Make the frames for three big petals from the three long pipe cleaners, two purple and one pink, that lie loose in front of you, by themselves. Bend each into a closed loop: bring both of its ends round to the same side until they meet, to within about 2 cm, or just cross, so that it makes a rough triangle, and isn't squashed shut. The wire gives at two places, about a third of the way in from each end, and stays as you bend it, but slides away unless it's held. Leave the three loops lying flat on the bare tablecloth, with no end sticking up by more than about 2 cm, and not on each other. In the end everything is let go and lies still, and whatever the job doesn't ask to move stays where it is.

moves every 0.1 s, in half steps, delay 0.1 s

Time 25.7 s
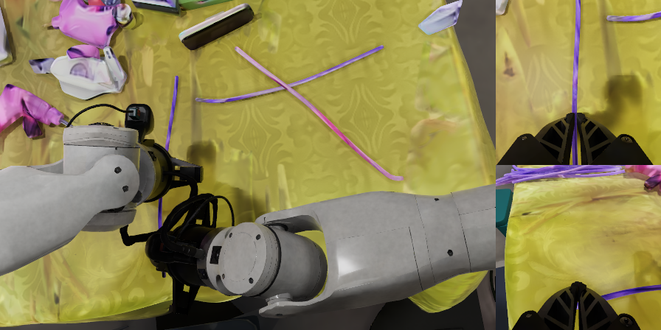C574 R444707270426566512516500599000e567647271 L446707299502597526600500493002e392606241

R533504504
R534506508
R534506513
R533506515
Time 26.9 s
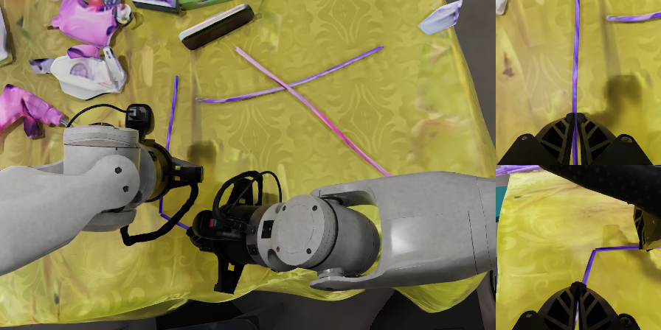C574 R457707277426566510515502599000e579641271 L446707299502597526600500493002e392606241

R523506537
R520504539
R514504541
R514504543
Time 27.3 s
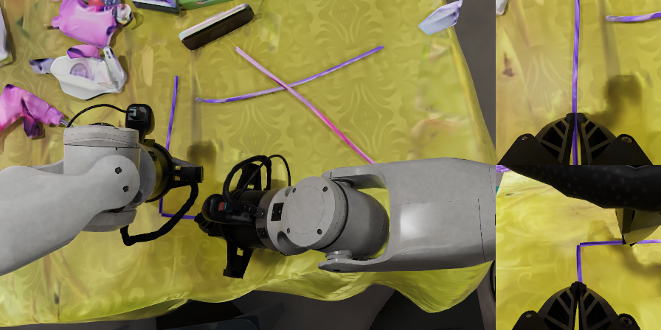C574 R460707282426566510515501599000e581639272 L446707299502597526600500493002e392606241

R513504539
R507504538
R500504539
R496504538
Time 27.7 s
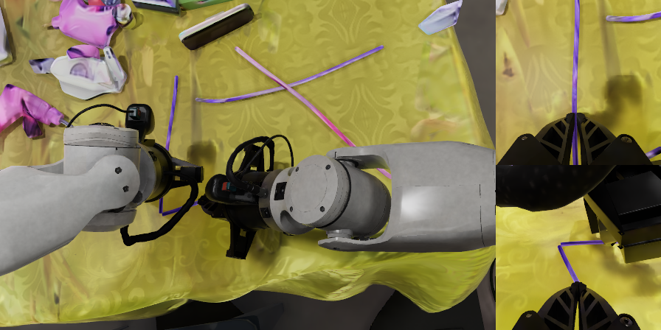C574 R460707288426566511515501599000e581637273 L446707299502597526600500493002e393606241

R500500500500500500500 L500500500
R500500500
R504500486
R503500493
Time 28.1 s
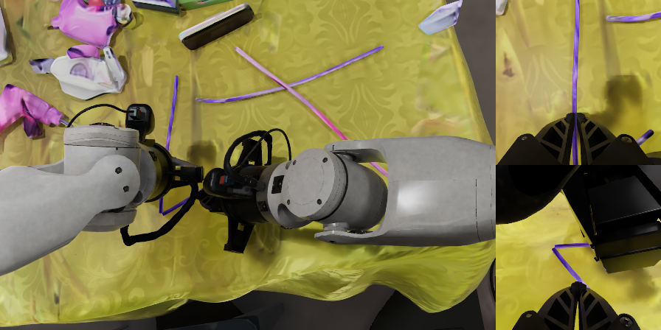C574 R459707288426566511515501599000e580637273 L446707299502597526600500493002e393606241

R502500495
hold
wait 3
R503500512
R504500526501502498500
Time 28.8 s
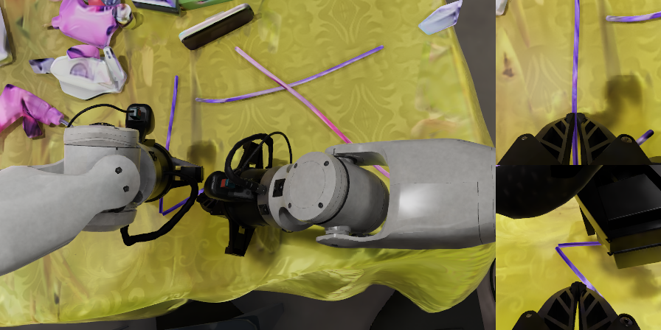C574 R460707288426566510514501599000e580637273 L446707299502597526600500493002e393606241

R504500526
R501496507
R498494490
R500482489
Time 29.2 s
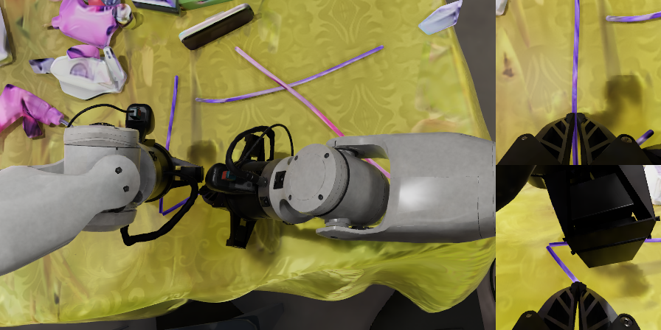C574 R460707290427567512516500599000e581637273 L446707299502597526600500493002e393606241

R502472495
R504464502
R500470504
R497482516 L500500496
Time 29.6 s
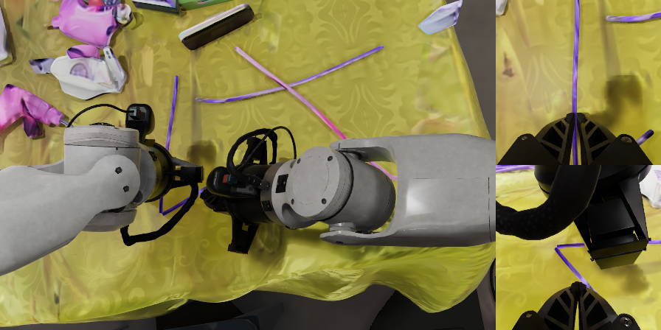C574 R462703288427567511516501599000e582635273 L446707299502597526600500493002e392606241

R496490529 L499500488
R495492535 L498500484
R493490532 L498500486
R489490530 L498500486
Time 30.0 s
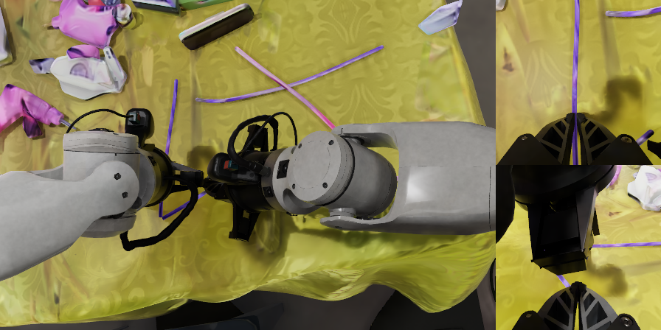C574 R462703293427568511516501599000e582634274 L446707297502597526600500493002e392606239

R486490531 L498500484
R485490533 L498500484
R486490531 L498500484
R481490529 L497500483
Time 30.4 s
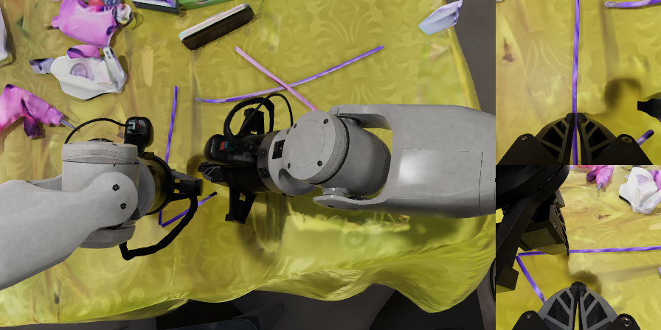C574 R461703299427568511516501599000e579634276 L446707294502597526600500493002e391606238

R477492527 L497500483
R475492526 L497500483
R478490525 L498500484
R474490524 L498500484
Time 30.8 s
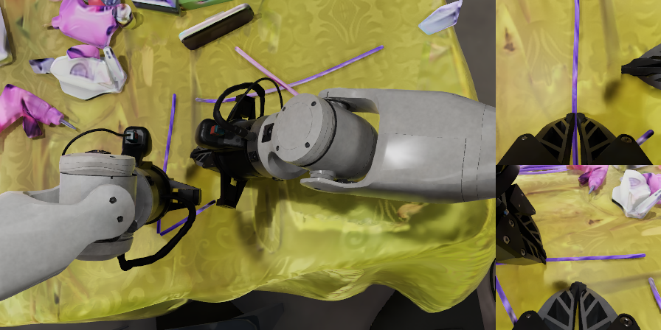C574 R457703303427568511516501599000e575634278 L446707291502597526600500493002e390606236

R471492522 L498500484
R470492519 L498500484
R470492518 L498500486
R469494515 L498500486
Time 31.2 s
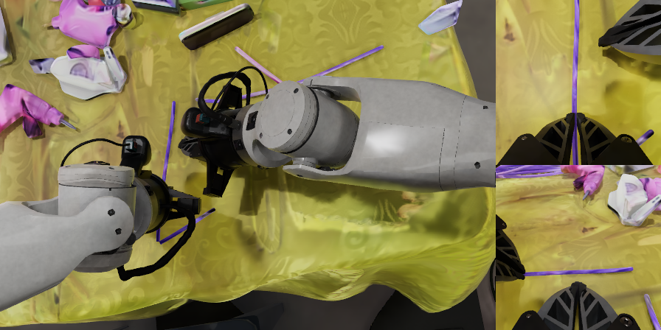C574 R452703307427568511516500599000e570634279 L446707289502597526600500492002e389606234

R468496512 L498500486
R467496511 L498500486
R468496512 L498500486
R474504508 L499500488
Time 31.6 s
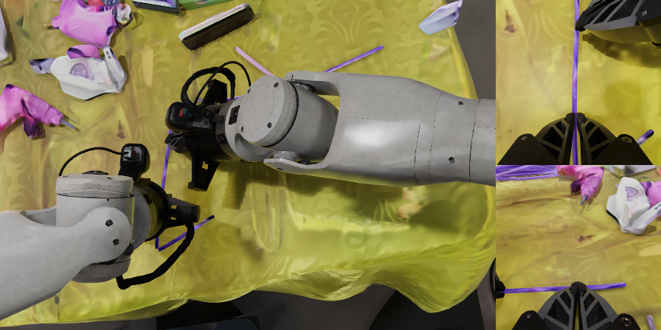C574 R447704309427568511516500599000e565635280 L445707286502597526600500493002e388606233

R482514507 L499500493
R486522502 L498500495
R487518501 L498500495
R496508500 L500500496
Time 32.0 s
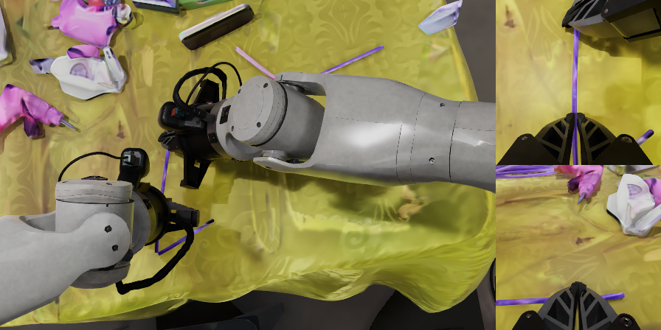C574 R444707310427567512516500599000e562636280 L445707285502597526600500492002e388606232

R504504500
R521504498
R529504498
R533504499501498498500
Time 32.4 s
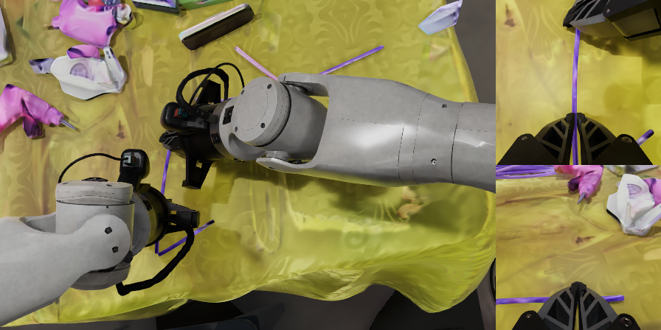C574 R447707310426566511516500599000e563636280 L445707285502597526600500492002e388606232

R522504501
R521504496
R527504492501498498500
R532506488
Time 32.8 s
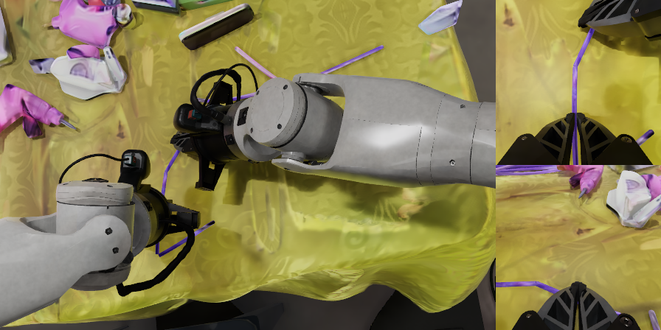C574 R451707309426566511514500599000e568635279 L446707285502597526600500492002e388606232

R530506487499496497500
R528506482
R525506478
R524508476500498500500
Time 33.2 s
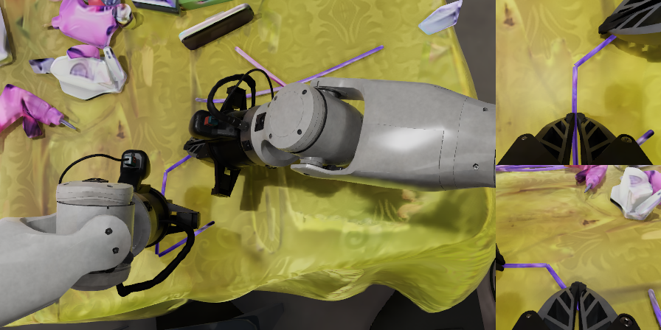C574 R456707306426567510513500599000e573634278 L445707285502597526600500492002e388606232

R521508472
R520508470499498497500
R517508466
R515506465
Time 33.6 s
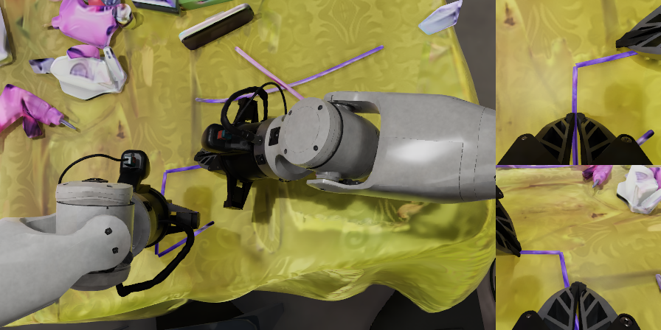C574 R459707301426567510512499599000e577634277 L445707285502597526600500493002e388606232

R515504467
R508504466
R504504467
R501504463
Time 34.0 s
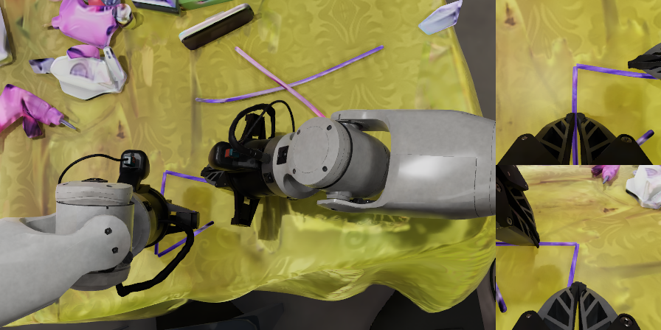C574 R461707295426567509512499599000e580635275 L445707285502597526600500493002e388606232

R502504466
R495502467
R490502469
R485502469
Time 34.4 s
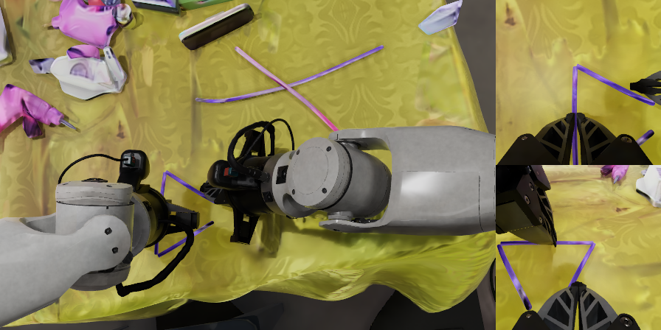C574 R460707290426567510512499599000e580636274 L445707285502597526600500493002e388606232

R483502469
R488502477
R500498491
R508494501
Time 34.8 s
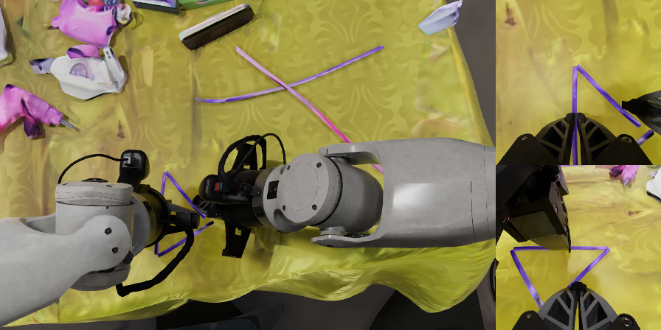C574 R458707287426567509512499599000e579637274 L445707285502597526600500493002e388606232

R507494505
R502488505
R501482503
R501480503
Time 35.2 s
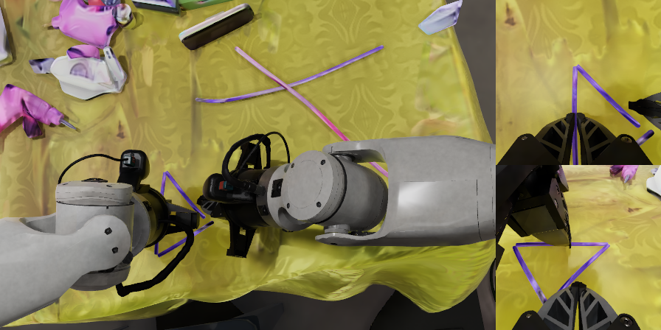C574 R460706287427568508511500599000e580636274 L445707285502597526600500493002e388606232

R498480504
R498482504
R499482506
R499484506
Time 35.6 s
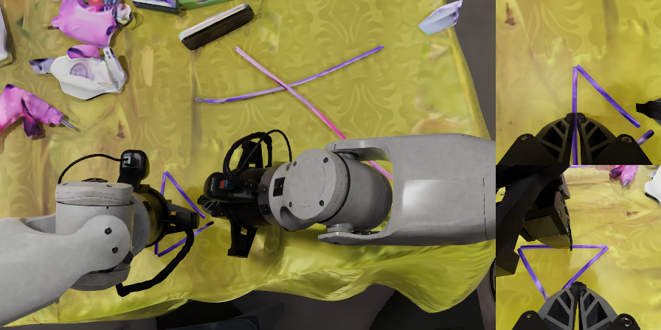C574 R461704287427568508511500599000e581635274 L445707285502597526600500493002e388606232

R498484504
R498484504
R498486504
R498486504
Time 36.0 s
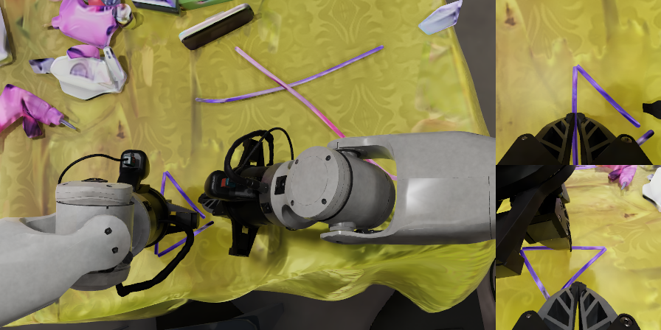C574 R461703287427568508511500599000e582634274 L445707285502597526600500493002e388606232

R498488504
R498486505
R498486505
R496486505
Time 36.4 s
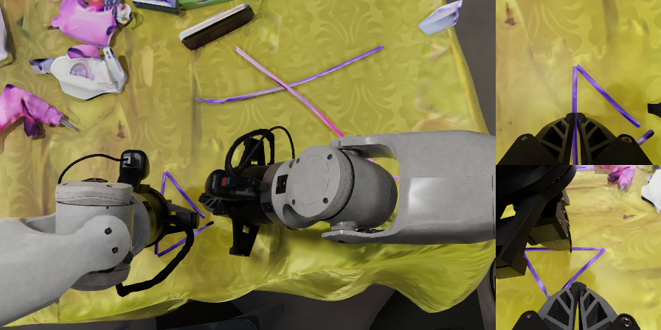C574 R462701287427568508511500599000e583634274 L445707285502597526600500493002e388606232

R498488504
R498488504
R498488504
R497486503
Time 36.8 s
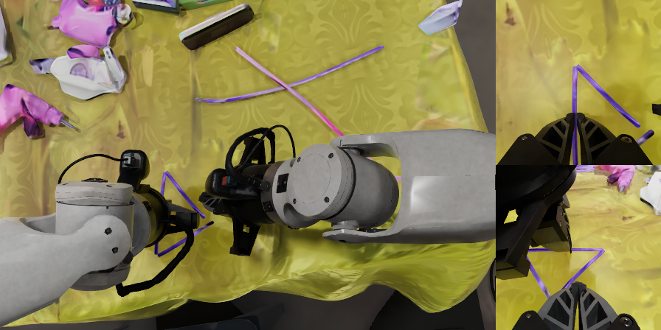C574 R462700287427568508511500599000e583634274 L445707285502597526600500493002e388606232

R498488504
R498488505
R498490505
R496492505
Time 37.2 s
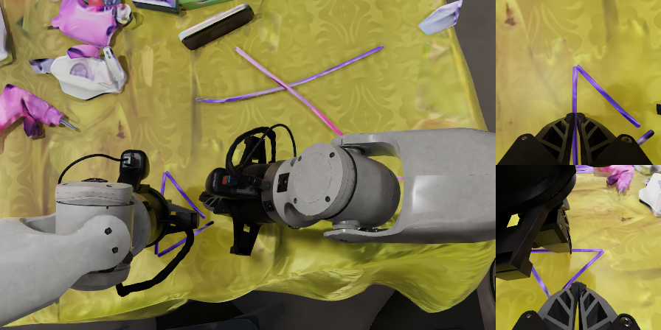C574 R462700287427568508511500599000e584633274 L445707285502597526600500493002e388606232

R497494503
R497494503
R497494503
R497496501
hold
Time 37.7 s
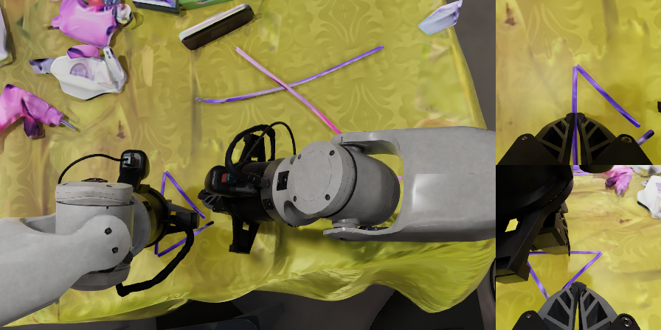C574 R462699287427567509512500599000e583633274 L445707285502597526600500493002e388606232

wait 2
L500500500500500500527
L500500500500500500527
L500500500500500500518
hold
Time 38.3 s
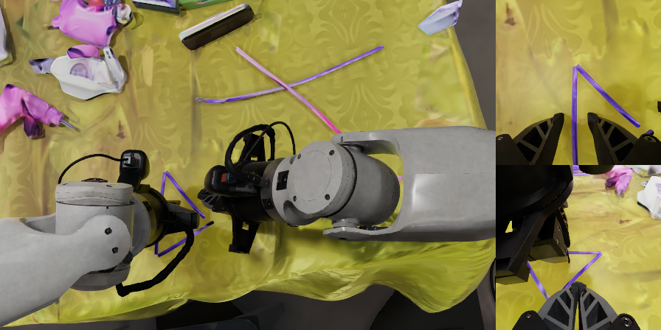C574 R462699287427567509511500599000e584633274 L445707285502597526600500493028e388606232

hold
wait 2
R512498499500502500500 L503494503
R524496495500508500500 L507488505500496500500
R532498497500512500500 L508482508
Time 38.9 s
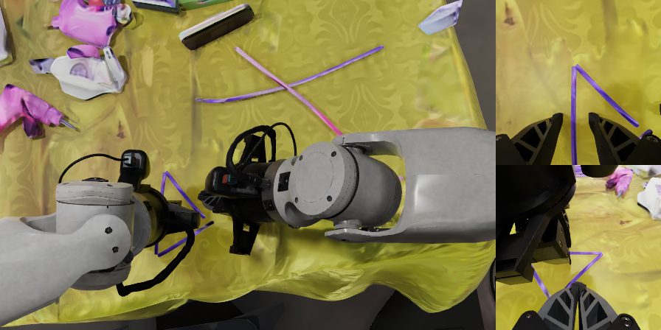C574 R464698287426567511514499599000e585633273 L446706285502597525600500494028e388606232

R532500492498512499500 L510482507502496501500
R531498494498512499500 L510484507
R531498494498512499500 L510484507501496498500
R527500494500510500500 L508484508
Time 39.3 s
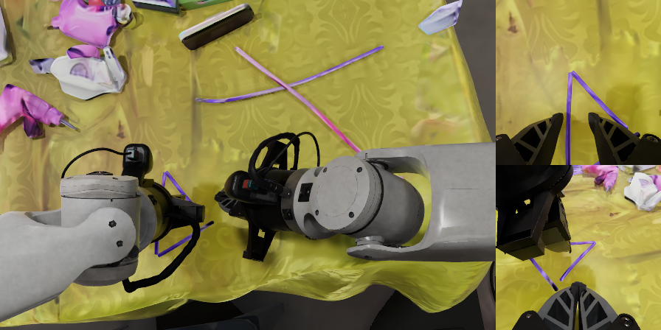C574 R469697286427567516522500598000e591633270 L448703286501597526600500497028e389605234

R527500494501508498500 L513486510500494500500
R531498494501510498500 L520488513500492500500
R533498495498512499500 L521488516502490501500
R532500492498512499500 L520488515502490501500
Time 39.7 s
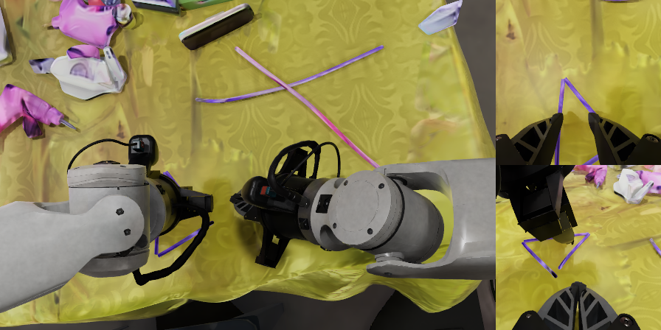C574 R475696285429567521529500596000e595632266 L451701288500597526600500502028e391605238

R531498494500512500500 L522490514500490500500
R529498493500512500500 L520490515500490500500
R527500494500510500500 L517492512500492500500
R525500493498508499500 L519492513500492500500
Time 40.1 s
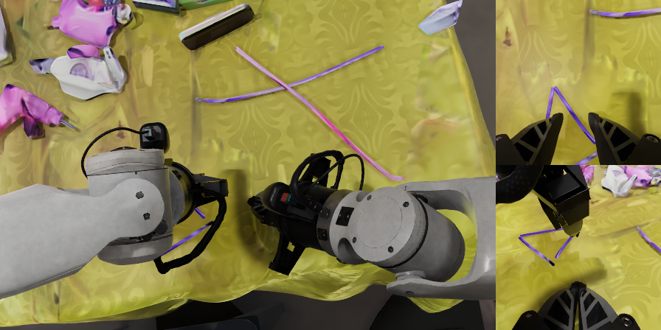C574 R480695284430567527536500593000e600631262 L455699291498597526600500509028e394605243

R528500495499508497500 L520492513500490500500
R528498497500510500500 L523492517500488500500
R527498494500510500500 L521494516500488500500
R527500492499510497500 L523494517500490500500
